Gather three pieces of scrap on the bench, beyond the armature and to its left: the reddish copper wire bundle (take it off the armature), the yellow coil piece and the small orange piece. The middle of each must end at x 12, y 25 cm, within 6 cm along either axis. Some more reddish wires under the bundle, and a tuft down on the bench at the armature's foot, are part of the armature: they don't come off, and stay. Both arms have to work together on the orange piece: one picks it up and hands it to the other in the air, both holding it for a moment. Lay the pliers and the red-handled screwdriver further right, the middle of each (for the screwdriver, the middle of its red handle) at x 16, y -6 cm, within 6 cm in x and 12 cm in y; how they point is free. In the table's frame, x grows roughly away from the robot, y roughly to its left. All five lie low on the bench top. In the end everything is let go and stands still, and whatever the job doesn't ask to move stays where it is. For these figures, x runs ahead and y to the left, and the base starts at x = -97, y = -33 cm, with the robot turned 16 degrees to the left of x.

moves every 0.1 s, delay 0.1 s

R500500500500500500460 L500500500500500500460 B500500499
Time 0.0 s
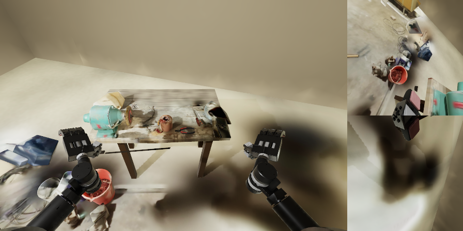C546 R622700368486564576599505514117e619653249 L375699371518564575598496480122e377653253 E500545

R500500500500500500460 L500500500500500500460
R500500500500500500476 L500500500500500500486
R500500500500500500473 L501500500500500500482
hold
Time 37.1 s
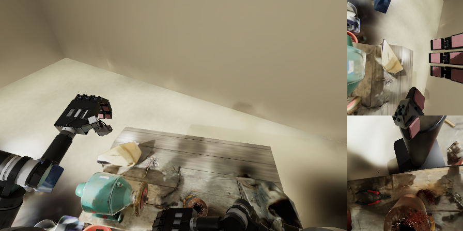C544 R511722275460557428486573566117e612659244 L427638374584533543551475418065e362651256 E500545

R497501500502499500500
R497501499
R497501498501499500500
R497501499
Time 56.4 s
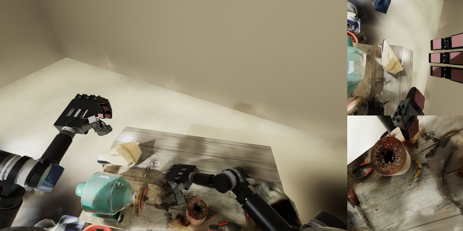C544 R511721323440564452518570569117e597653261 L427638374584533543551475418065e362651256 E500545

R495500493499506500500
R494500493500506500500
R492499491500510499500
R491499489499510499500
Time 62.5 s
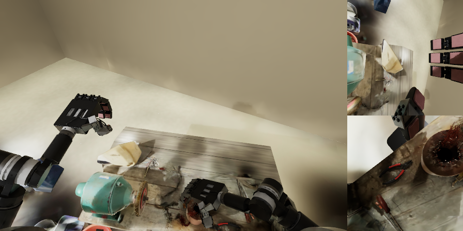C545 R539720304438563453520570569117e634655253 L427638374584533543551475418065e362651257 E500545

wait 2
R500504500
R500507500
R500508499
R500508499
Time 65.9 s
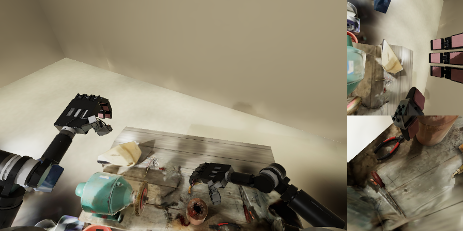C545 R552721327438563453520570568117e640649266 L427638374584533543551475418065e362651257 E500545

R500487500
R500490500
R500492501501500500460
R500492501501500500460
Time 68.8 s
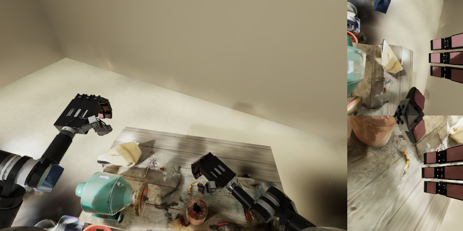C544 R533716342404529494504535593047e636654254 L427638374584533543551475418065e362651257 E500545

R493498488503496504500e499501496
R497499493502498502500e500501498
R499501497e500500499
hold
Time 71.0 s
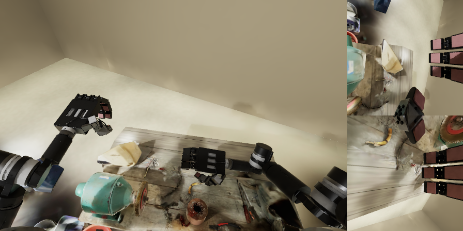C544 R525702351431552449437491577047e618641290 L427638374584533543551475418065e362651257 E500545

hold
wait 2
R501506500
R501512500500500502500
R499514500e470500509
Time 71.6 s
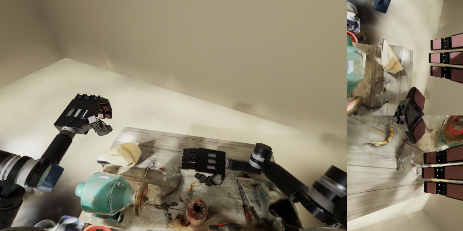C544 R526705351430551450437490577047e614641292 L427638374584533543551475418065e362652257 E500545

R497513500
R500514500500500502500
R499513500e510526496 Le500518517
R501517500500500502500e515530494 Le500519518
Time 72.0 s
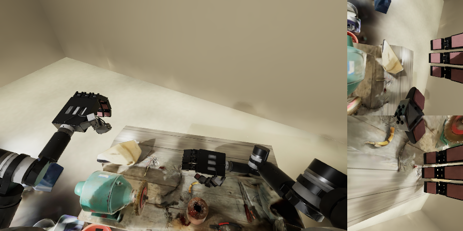C545 R526704352430549448436489576047e608637297 L428633373583533545553475419065e365650257 E500545

R503515498 L501497500
R500511501500501502500 L500495499
R499513500e492514504 L500493499
R500516500500500502500e495518503 L501494500
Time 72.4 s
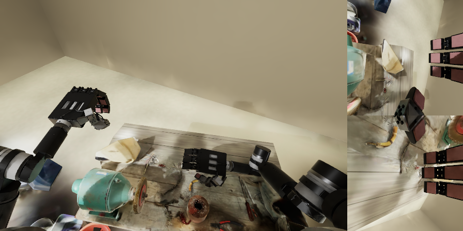C545 R524702352428548449437488577047e605636297 L425625376584533543552475418065e361647266 E500545

R500514500 L500494499
R501516500500500501500 L500494499
R500515500500500502500 L500493499
R500514500 L501493499
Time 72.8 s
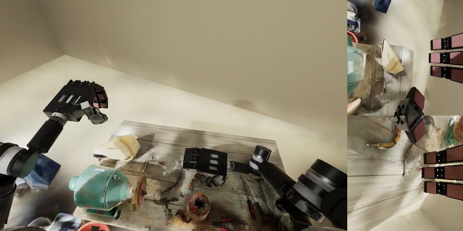C545 R525702352427546449438486577047e606638296 L426620375584533543552475418065e363647271 E500545

R501513500501500501500 L501493499
R501511499 L500492499
R500511499500500501500 L500492499
R500510500e501516501 L500493499e505507522
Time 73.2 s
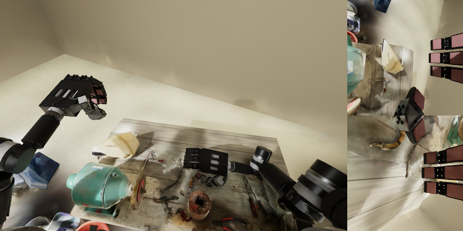C545 R523703349426545450438484577047e603640293 L424616373584533543551475418065e360648274 E500545

R500511500500500501500 L500495500
R500507501 L500494499
R501507500500500501500 L500494499
R500507500e500511501 L500494500e505504517
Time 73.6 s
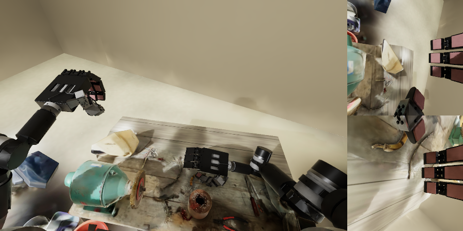C545 R526697344426544449438484576047e607635290 L427606367584533544552475419065e366640272 E500545

R500507500 L501496500
R500505500500500501500 L500496499
R500505500 L500496499
R500505500 L500497500
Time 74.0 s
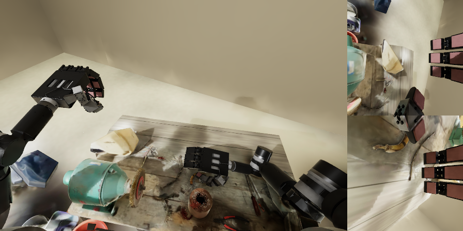C545 R528698349425543450439483577047e607636293 L429604374585533542551475418065e367640282 E500545

R500504500 L500496500
R501504500500500501500 L500497500e502500508
R501504500
R500503500
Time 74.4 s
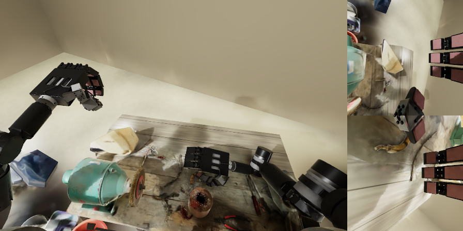C545 R528697349424543451440483578047e607636293 L429602374585533542551475418065e368639284 E500545

R500503500 L500498500e503501507
R500503500
R500503500500499501500
R500503500 Le502501507
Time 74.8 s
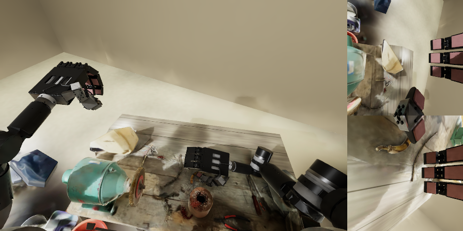C545 R521696352425542449439483577047e600636296 L422600376584533543551475418065e361638288 E500545

R500504501
R500503501
R500503500 L500498500
R500503500 L500498500
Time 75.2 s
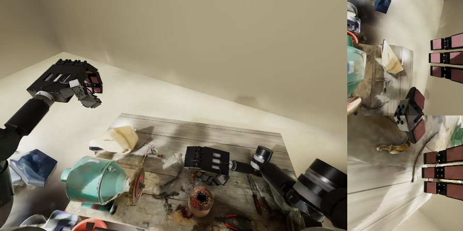C545 R525696350425542449438482576047e605636296 L426599374584533543552475418065e366637286 E500545

R500502500
R500502500
hold
hold
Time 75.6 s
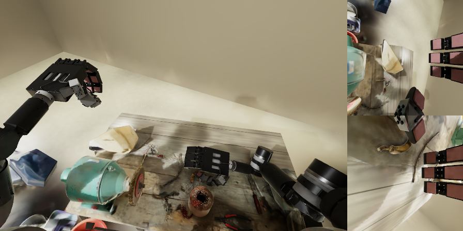C545 R525696350425542449438482576047e605636295 L426598374584533543552475418065e366637287 E500545

hold
hold
R500506500500500496500
R501512500500500492500
R501511499499500491500
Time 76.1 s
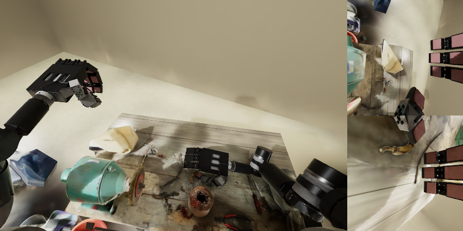C545 R526700350428547449437486577047e604635296 L426598374584533543552475418065e366637286 E500545

R500511499499500492500
R497505501500500495500e521502491
R498503502e536513488 L500502500e499499494
R501506499
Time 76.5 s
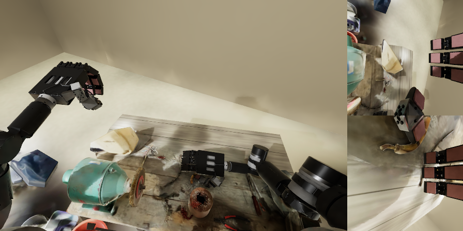C545 R528706349431552449437492577047e604635294 L429601373584533542551475418065e368638285 E500545

R498505502500500501490 L501503500
R500503500500500500490 L501503500
R500501500500500500491
R500500500500500500490
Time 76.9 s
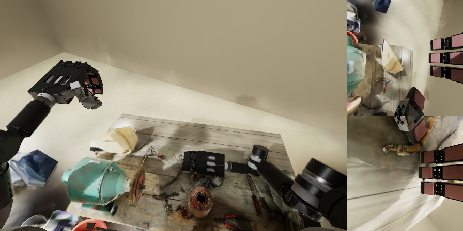C545 R520705353431552449437492577026e599635297 L422600376584533543551475418065e361637288 E500545

R500501500500500500489
R500501500500500500488
hold
R500500500
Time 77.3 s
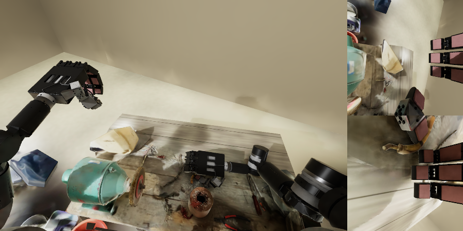C545 R520706352431552449437492577014e599635296 L422599376584533543551475418065e361637288 E500545

R500497500
R500493500
R500489501
R500486500
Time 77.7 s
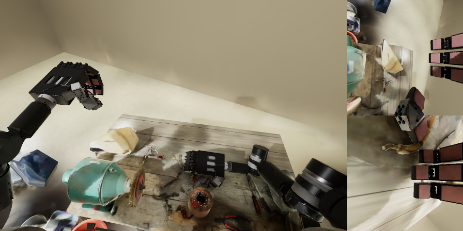C545 R520704353431552449437492577014e599633297 L422600376584533543551475418065e361637286 E500545

R500486500
R500485500 L500503500
R500485500 L500504500
R500491500 L500505500
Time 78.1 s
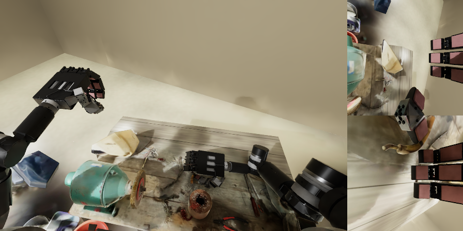C545 R526703345432552448436492576014e606633290 L427604367584533544552475418065e366638273 E500545

R500497500 L500505500
L500506500
L500506500
L500504500
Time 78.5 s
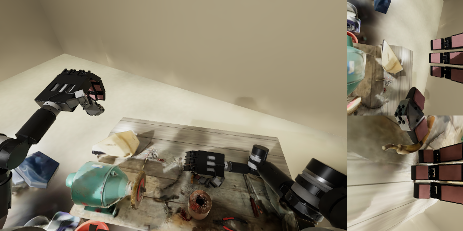C545 R525705351432552449436492577014e605635296 L427608374584533543552475418065e365641278 E500545

hold
hold
hold
hold
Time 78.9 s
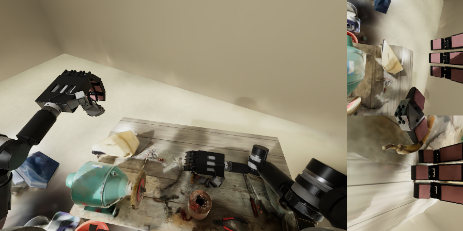C545 R525705351432552449436492577014e605635296 L427608374584533543552475418065e365641277 E500545

hold
R498500502e499500500
R494501507499502498500e498499501
R488503513499504496500e496498501
R483503519499505495500e494497502
R480502523498506494500e492496504
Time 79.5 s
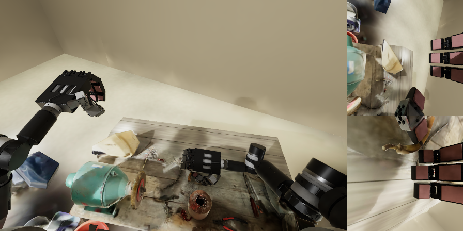C545 R521707357432555452441497580014e603634296 L427608374584533543552475418065e364641277 E500545

R477501526498508494500e492496504
R476499528498509493500e491495503
R476497529499509493500e489494504
R476492531500511495500e490494505
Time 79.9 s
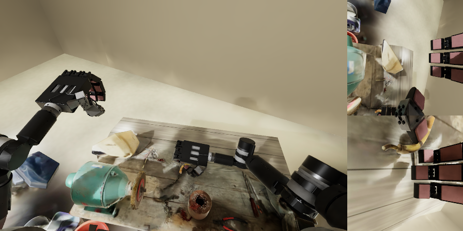C545 R511707370431561460453505588014e600632298 L427608374584533543552475418065e364641277 E500545

R478493527499510494500e491495504
R479489525499510495500e491494504
R482488522500509496500e492495503
R485488519501509497500e493496502
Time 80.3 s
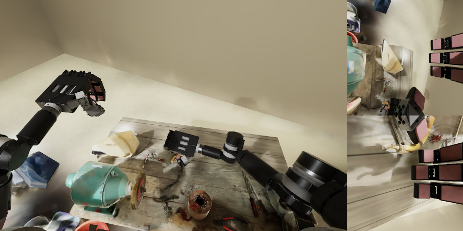C545 R502703382431566470469510594014e596630299 L427609374584533543552475418065e364641277 E500545

R488489515500508498500e494497502
R491491510500505499500e495497502
R495495506e497498501
R498498501e499499500
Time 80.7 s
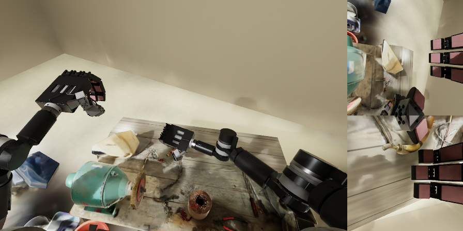C545 R498700387430568476477510597014e594629300 L427609374584533543552475418065e364641277 E500545

hold
hold
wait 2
R500506500
R500512500
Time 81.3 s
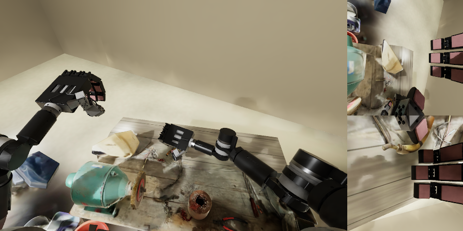C545 R499701387430568477477510597014e591628300 L427609374584533543552475418065e364641278 E500545

R499512500
R498510500
R497510500
R500514500
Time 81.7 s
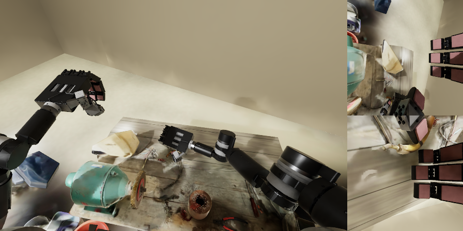C545 R499704380430568476477510597014e583625294 L427607367584533544552475419065e366641272 E500545

R500515500
R500513500 L500498500
R500510500 L500496500
R500508500 L500495499
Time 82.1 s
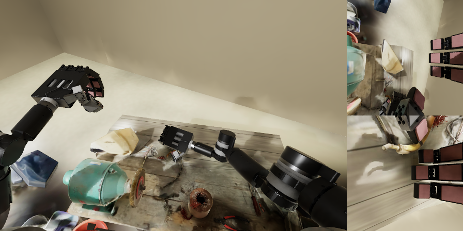C545 R501706385430568477478510597014e584626297 L429604374584533542551475418065e367640282 E500545

R500504500500500500517 L500495499
R500501500500500500517 L500496500
R501500499500501500520e501501499 L500496500
R503501498500501500515e508506497 L500497500
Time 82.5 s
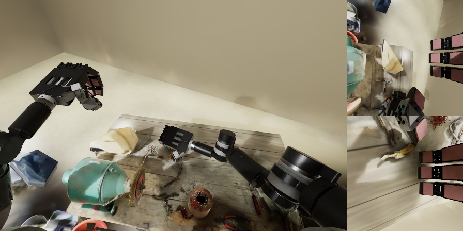C545 R494704388431569477478510597044e579626300 L422601376584533543551475418065e361638287 E500545

R502492501 L500498500
R501489500
R501493500
R501494500e513503502
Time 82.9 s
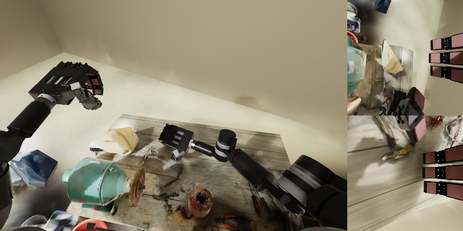C545 R494701388430568478479510597046e585630298 L422600376584533543551475418065e361637287 E500545

R500489500e517504502
R501488500
R501487500
R501487500
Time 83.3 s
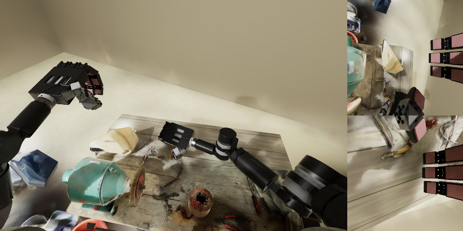C545 R494695388430567477479510597046e591632298 L422600376584533543551475418065e361637287 E500545

R501490501
R501490501501499500539
R500488500500499500539e503502498
R500487501500500500510e502503497
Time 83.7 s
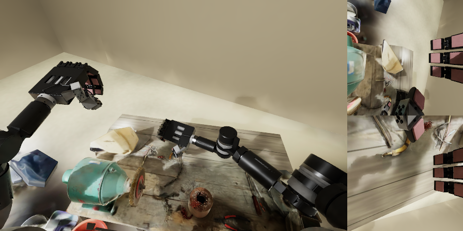C545 R494690388430567477478511597085e595632299 L422600376584533543551475418065e361637287 E500545

R500490501
R501497500
hold
hold
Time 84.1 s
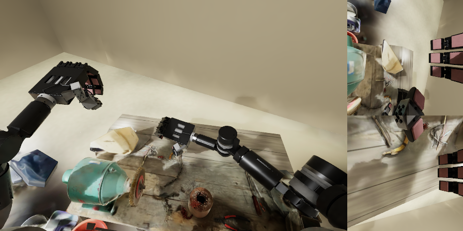C545 R494688388430567477478510597085e596633298 L422600376584533543551475418065e361637287 E500545

hold
R498501496e500502498
R492504485499499502500e500508491
R486508471499497505500e499515482
R481509458498497508500e500521472
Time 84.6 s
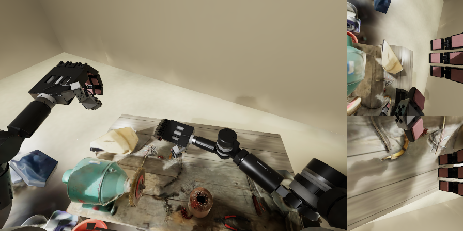C545 R491689381428565475475509596085e596637293 L422600376584533543551475418065e361637287 E500545

R479507449497498511500e500526463
R480502445498499513500e500528454
R485497444498501514500e500527447
R492492447499504515500e501525440
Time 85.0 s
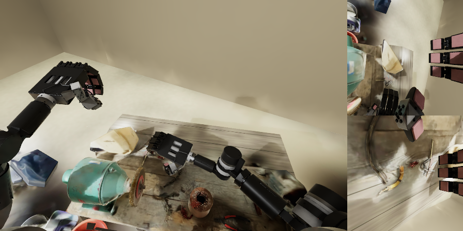C545 R482689358418550473472506596085e596647274 L422600376584533543551475418065e361637287 E500545

R501487454501507515500e500522434
R513484461501510514500e500517430
R527484469501514512500e502511428
R540486476502517510500e502505427
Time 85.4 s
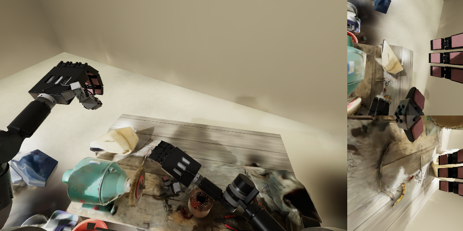C545 R487681341406532489488497599085e596654245 L422600376584533543551475418065e361637287 E500545

R552488481503519507500e501498428
R561492484502521504500e502493431
R567496484502521501500e502488436
R569499484502520498500e502485442
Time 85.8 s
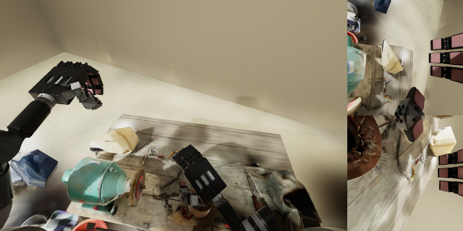C545 R514676335406526521519491598085e597652216 L422600376584533542551475418065e361637287 E500545

R567500484501519497500e502483450
R561500483501516496500e502483458
R551501485501513495500e502485467
R538501489500510496500e501488477
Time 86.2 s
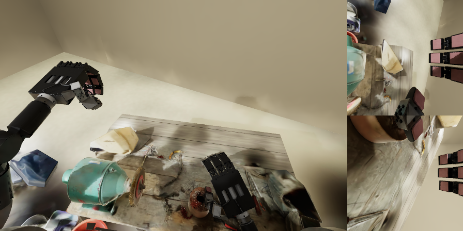C545 R541676328416531545543486589085e597645198 L422600377584533542551475418065e361637287 E500545

R521501493499505498500e501493487
R507500497e501498495
hold
hold
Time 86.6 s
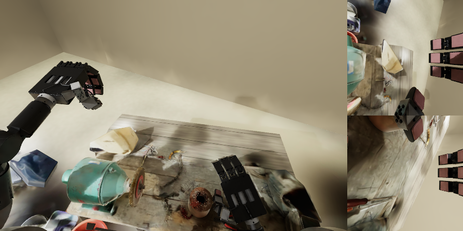C545 R546676326419533548546486587085e597642191 L422600376584533542551475418065e361637287 E500545

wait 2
R505508492498502499500e496495492
R519527470493507496500e490482474
R533544444488512492500e484467457
R539548427485514489500e482457451
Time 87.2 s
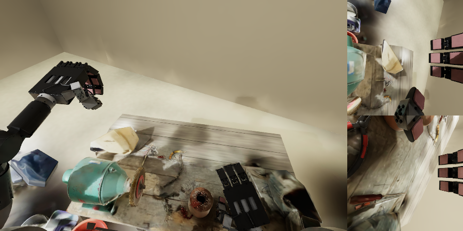C545 R554686313427544553555490583085e594635183 L422600376584533543551475418065e361637287 E500545

R536541427485512489500e483457458
R523526449489507494500e489470474
R508510480495503498500e496488490
R501501497
